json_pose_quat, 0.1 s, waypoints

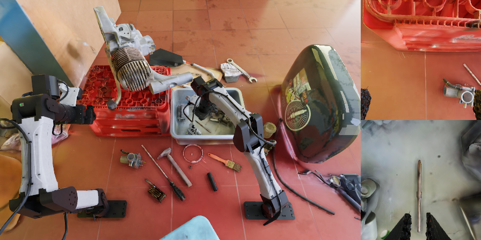R 432 -85 76, 6 7 -100, 72 -69 0, 16. L 274 390 316, 48 -3 -88, 0 -100 3, 94. Camera -142 7 937, 54 2 -84, 1 -100 -1
{"right": {"position": [0.432, -0.085, 0.076], "rotation": [0.020, -0.919, -0.390, -0.043], "gripper": 0.016}, "left": {"position": [0.274, 0.390, 0.316], "rotation": [0.013, 0.969, 0.001, 0.245], "gripper": 0.094}}

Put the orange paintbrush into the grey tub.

{"right": {"position": [0.402, -0.104, 0.149], "rotation": [0.015, -0.922, -0.387, -0.031], "gripper": 0.015}, "left": {"rotation": [0.014, 0.969, 0.000, 0.245]}}
